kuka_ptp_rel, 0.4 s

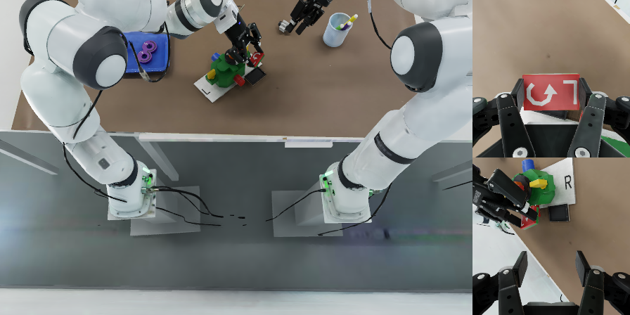R joints 55 1 -47 -118 36 98 -36, 439 -185 195, -37 52 -77, 42 -65 -64, 63. L joints -50 9 7 -119 -52 123 117, 380 -59 122, -32 -58 -75, -84 54 -5, 62. Camera -281 14 1001, 31 -1 -95, 1 -100 1

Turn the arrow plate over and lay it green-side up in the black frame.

R: PTP_REL {A1 -1.67, A2 2.70, A3 0.21, A4 -4.28, A5 15.21, A6 -3.96, A7 -2.09}
R: GRIP(63.6)
L: PTP_REL {A1 3.76, A2 -3.02, A3 2.71, A4 -6.67, A5 -15.64, A6 -6.31, A7 7.74}
L: GRIP(21.4)
